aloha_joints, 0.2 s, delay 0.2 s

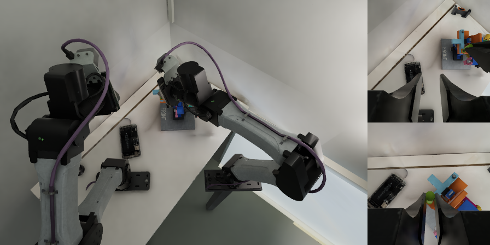R joints 43 62 48 -9 -6 -1, 251 52 221, 59 70 -40, 76 -65 -2, 12. L joints -5 39 76 -68 1 -11, 164 182 325, 85 -9 -51, 0 -99 17, 26. Camera -192 -8 837, 47 -2 -88, -2 -100 1
[-0.090, 0.685, 1.327, -1.185, 0.009, -0.194, 0.30, 0.748, 1.090, 0.845, -0.163, -0.111, -0.022, 0.14]

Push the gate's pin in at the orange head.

[-0.090, 0.685, 1.327, -1.185, 0.009, -0.194, 0.30, 0.756, 1.102, 0.813, -0.139, -0.094, -0.039, 0.00]
